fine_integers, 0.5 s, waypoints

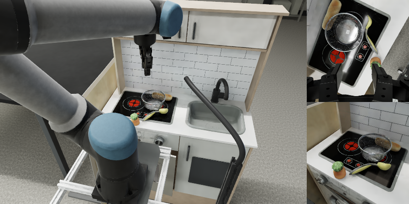R 340 1 238, 10 2 -99, -90 -42 -10, 40. Camera -345 -182 632, 77 17 -62, 22 -98 0
33971,122,23800,-25901,16512,-1138,4010

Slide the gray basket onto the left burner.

34495,1,10898,-19023,22758,-2941,3837
